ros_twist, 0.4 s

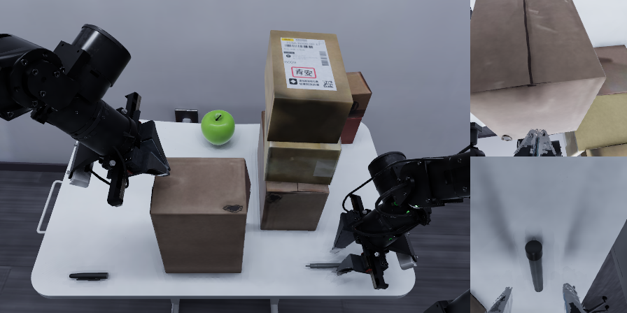R 194 -216 42, -1 37 -93, -100 0 1, 37. L 235 86 250, 12 -51 -85, 99 -3 16, 0. Camera -120 -4 698, 65 -3 -76, -2 -100 2

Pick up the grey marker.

right_twist: {linear: {x: -0.002, y: -0.002, z: -0.049}, angular: {x: 0.00, y: 0.00, z: 0.02}}
right_gripper: {position: 0.038}
left_twist: {linear: {x: 0.000, y: 0.000, z: 0.000}, angular: {x: 0.00, y: 0.00, z: 0.00}}
left_gripper: {position: 0.000}
